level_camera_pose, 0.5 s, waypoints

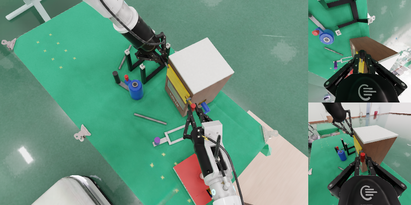R 129 647 218, -15 35 92, 99 0 16, 17. L 31 648 406, 45 89 5, 79 -43 44, 17. Camera 895, 0 94 34, 100 0 0
R532662304485535592599500516017 L508662351545589505579457544017

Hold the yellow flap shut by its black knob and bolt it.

R532662305485535593599500516036 L508662352545589506579457544036
